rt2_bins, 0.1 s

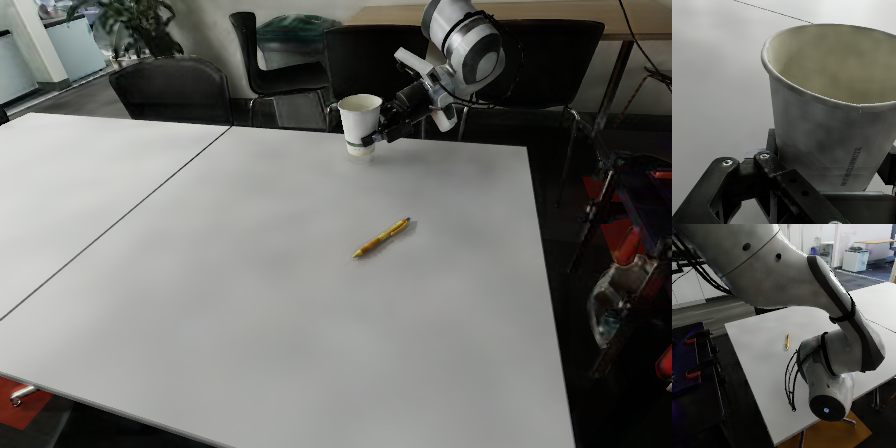R 644 -273 61, 78 54 -33, 58 -81 5, 67. Camera 460 494 427, 25 -75 -61, -96 -26 -7

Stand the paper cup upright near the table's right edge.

0 128 127 126 128 129 128 61
